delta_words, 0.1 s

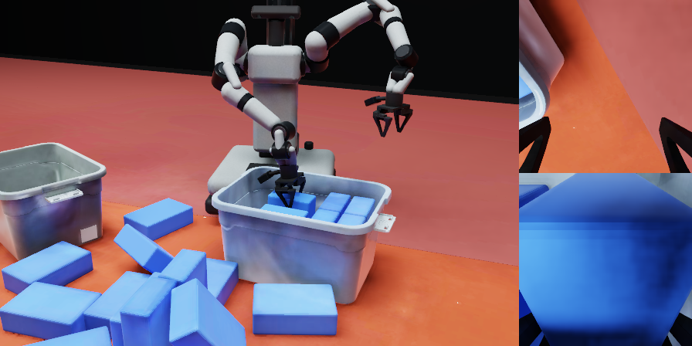R 111 672 1556, 14 99 -8, 43 1 90, 67. L 449 459 1675, 0 100 0, 76 0 65, 89. Base. Camera 875, 0 34 94, 100 0 0

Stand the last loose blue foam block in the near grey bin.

R right 3 down 4 away 3 tipaway 0 close 41 L right 0 tipaway 0 close 1
